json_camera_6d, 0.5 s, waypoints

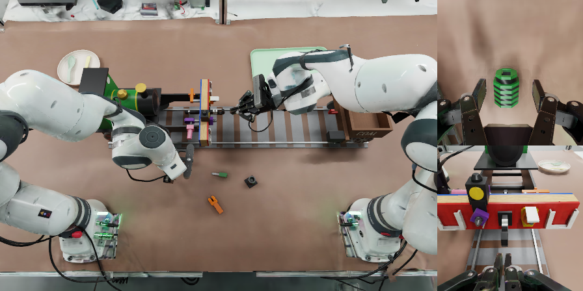R 60 -134 1004, -81 18 55, 1 -95 32, 4. L -182 102 1047, 1 35 94, -8 93 -35, 60. Camera 1039, -1 -35 -94
{"right": {"position": [0.060, -0.134, 1.004], "rotation": [-0.585, -0.266, -0.766, 0.006, -0.946, 0.324], "gripper": 0.004}, "left": {"position": [-0.182, 0.102, 1.047], "rotation": [0.997, 0.070, -0.041, -0.080, 0.933, -0.351], "gripper": 0.060}}

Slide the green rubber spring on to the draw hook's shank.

{"right": {"position": [0.060, -0.134, 1.004], "rotation": [-0.584, -0.267, -0.767, 0.006, -0.946, 0.325], "gripper": 0.004}, "left": {"position": [-0.183, 0.101, 1.046], "rotation": [0.997, 0.069, -0.038, -0.078, 0.934, -0.348], "gripper": 0.020}}
